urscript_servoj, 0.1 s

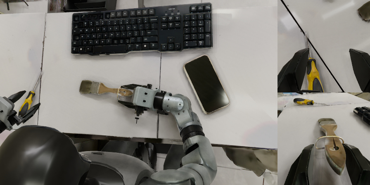R joints -22 -13 32 37 10 -34 53, 189 43 29, 13 98 -15, 99 -14 -5, 37. L joints 35 76 -2 19 -58 -34 -44, 159 327 64, 66 -43 -62, -58 -81 -6, 56. Camera 146 -200 848, 6 23 -97, 5 -97 -23
servoj([-0.3898, -0.2248, 0.5644, 0.6413, 0.1831, -0.5961, 0.9333]) # right
rq_move(141) # right
servoj([0.6169, 1.3298, -0.0386, 0.3355, -1.0111, -0.5855, -0.7614]) # left
rq_move(80) # left

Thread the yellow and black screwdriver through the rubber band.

rq_move(152) # right
servoj([0.5903, 1.2816, -0.0421, 0.4065, -1.0422, -0.5912, -0.8168]) # left
rq_move(77) # left
